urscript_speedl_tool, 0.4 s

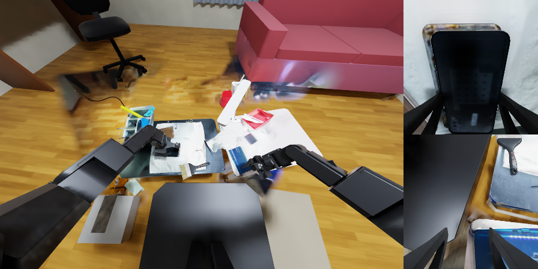R 232 589 116, -61 76 -20, -30 1 95, 53. L -224 673 267, 0 100 -2, -7 -2 -100, 71. Base. Camera 698, 0 87 50, 100 0 0

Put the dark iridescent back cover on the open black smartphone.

speedl(in_tool([0.000, 0.000, 0.000, 0.00, 0.00, 0.00]), a=5) # right
rq_move(119) # right
speedl(in_tool([0.011, -0.026, -0.011, 0.04, 0.00, 0.01]), a=5) # left
rq_move(175) # left
set_base([0.000, 0.000, 0.000])
